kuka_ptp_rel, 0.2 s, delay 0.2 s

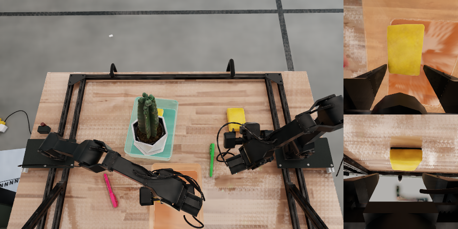R joints 18 93 35 -52 50 114, 81 -275 68, 80 2 -59, -4 100 -2, 79. L joints -16 145 127 -79 -5 -117, -167 32 38, 12 9 -99, 7 -99 -8, 79. Camera -317 -10 1010, 45 2 -90, 1 -100 -2

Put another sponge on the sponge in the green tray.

R: GRIP(79.8)
L: PTP_REL {A1 0.01, A2 -0.09, A3 -0.03, A4 0.18, A5 0.00, A6 0.01}
L: GRIP(47.8)
